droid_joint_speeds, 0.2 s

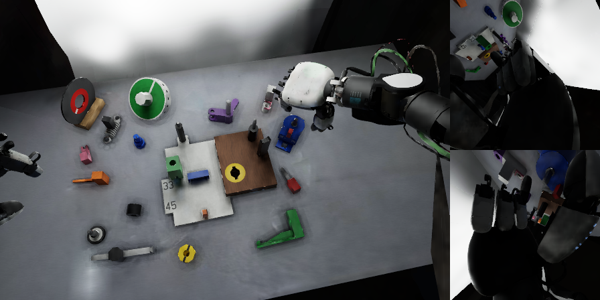R joints -34 -73 101 -79 30 0, 556 -218 58, -22 27 -94, -77 -64 -1, 60, tips 42 116 70, 45 32 77, 27 74 4, 40 74 -9, 51 73 -27. L joints 72 -34 73 18 -67 24, 418 315 192, -20 -64 -74, 79 -56 26, 43, tips 34 -107 71, 35 -38 73, 12 -75 5, 24 -77 -10, 38 -77 -26. Camera 224 18 640, 42 -7 -90, -16 -99 0

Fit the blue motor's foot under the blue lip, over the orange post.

[-0.05, -0.12, -0.08, 0.18, -0.20, -0.17, 0.31, 0.000, 0.000, 0.000, 0.000, 0.000, 0.000, 0.000, 0.000, 0.000, 0.000, 0.000, 0.000, 0.000, 0.000, 0.000, 0.00, 0.00, 0.00, 0.00, 0.00, 0.00, 0.58, 0.000, 0.000, 0.000, 0.000, 0.000, 0.000, 0.000, 0.000, 0.000, 0.000, 0.000, 0.000, 0.000, 0.000, 0.000]
